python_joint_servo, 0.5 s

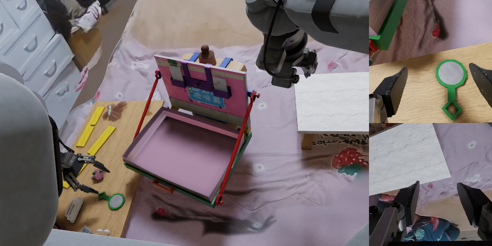R joints -101 -52 70 98 -2 17 -61, 582 -260 359, 48 -17 -86, 34 94 0, 48. L joints 131 22 -58 -80 -57 -35 65, 365 317 126, -8 -73 -68, -99 13 -2, 71. Camera 1 -193 860, 61 29 -74, 19 -96 -22
right.servo_j([-1.763, -0.910, 1.221, 1.717, -0.032, 0.304, -1.060])
right.gripper.move(0.048)
left.servo_j([2.281, 0.378, -1.006, -1.392, -0.997, -0.613, 1.132])
left.gripper.move(0.071)

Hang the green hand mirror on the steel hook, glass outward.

left.servo_j([2.391, 0.395, -1.091, -1.334, -0.955, -0.654, 1.172])
